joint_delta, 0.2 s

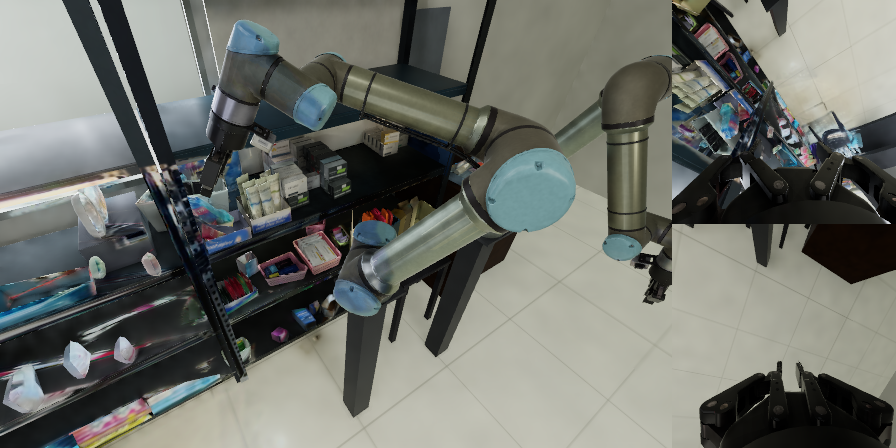R joints -87 -63 126 -160 -77 -16, -486 -497 -47, -9 -24 -97, 36 -91 19, 25. L joints 130 -126 113 -103 -83 -16, 155 621 409, 24 38 -89, -85 53 0, 88. Camera -482 711 785, 65 -42 -64, -54 -84 1

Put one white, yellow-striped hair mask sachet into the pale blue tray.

R418504500488517496499
